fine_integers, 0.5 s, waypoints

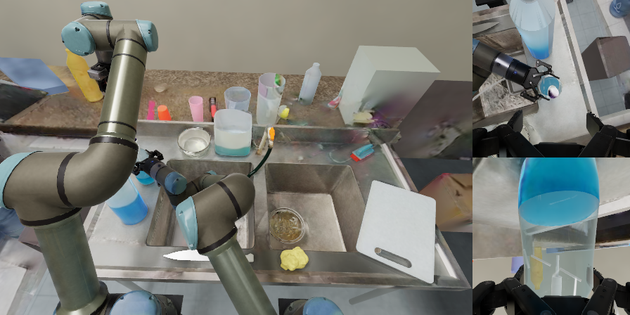R 600 445 130, 61 75 -25, -76 65 8, 83. L 634 427 394, -14 4 -99, 26 97 1, 87. Camera -57 2 951, 63 0 -77, 3 -100 3
60004,44494,13025,-7322,17290,6807,8330,63381,42701,39374,-3960,-29747,-397,8724

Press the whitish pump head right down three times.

59982,44503,13024,-7330,17279,6799,4370,63070,43154,31759,-3950,-29740,-396,8669
